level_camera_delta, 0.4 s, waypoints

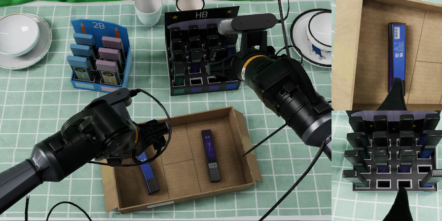R 135 639 385, -10 77 63, 99 3 12, 60. L -58 708 226, 17 97 17, 93 -21 31, 63. Camera 851, -1 92 39, 100 1 0

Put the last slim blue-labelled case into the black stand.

R516494495501500501501 L498504498498499502501
